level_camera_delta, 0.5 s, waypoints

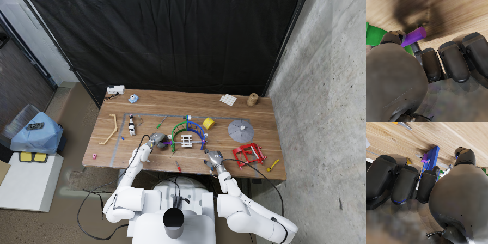R 169 1291 491, -9 94 34, -12 33 -94, 43, tips -76 -137 231, -72 -189 231, -31 -138 134, -12 -143 127, 7 -146 125. L -106 1351 625, 39 92 2, -2 -1 100, 14, tips -49 158 217, -49 182 219, -18 147 127, 0 153 117, 17 159 112. Camera 1378, 1 86 51, 100 -1 0

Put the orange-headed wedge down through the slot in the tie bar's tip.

R586495513471515497503t500500500i500500500l500500500 L500500500500500500486t500500500i500500500r500500500
